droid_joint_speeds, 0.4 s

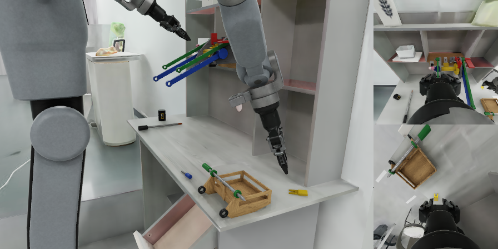R joints 27 52 -102 83 -13 -5 -51, 562 -328 71, 26 -22 -94, 65 76 1, 37. L joints 110 40 -81 -139 -147 -8 -68, 473 146 421, 81 0 -59, -1 -100 0, 17. Camera 25 -881 410, 38 88 -28, 92 -40 0

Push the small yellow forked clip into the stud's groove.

[-0.06, 0.01, 0.00, -0.08, -0.01, 0.03, 0.05, 0.64, 0.00, 0.00, 0.00, 0.00, 0.00, 0.00, 0.00, 0.84]
